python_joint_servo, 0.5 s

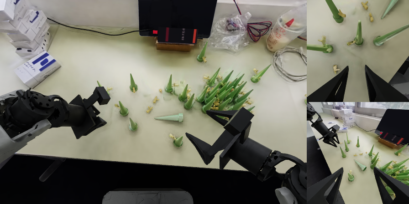R joints 33 -27 2 127 -9 -22 30, 375 -149 154, 65 63 -42, 69 -72 0, 79. L joints 11 51 -46 -112 25 54 18, 433 139 49, 24 -35 -90, -84 -54 -1, 42. Camera 263 -30 530, 43 -1 -91, -1 -100 0
right.servo_j([0.581, -0.470, 0.038, 2.213, -0.152, -0.382, 0.518])
right.gripper.move(0.079)
left.servo_j([0.192, 0.890, -0.805, -1.957, 0.430, 0.951, 0.318])
left.gripper.move(0.042)

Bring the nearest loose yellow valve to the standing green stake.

right.gripper.move(0.080)
left.servo_j([0.206, 0.913, -0.793, -1.898, 0.439, 0.872, 0.354])
left.gripper.move(0.036)
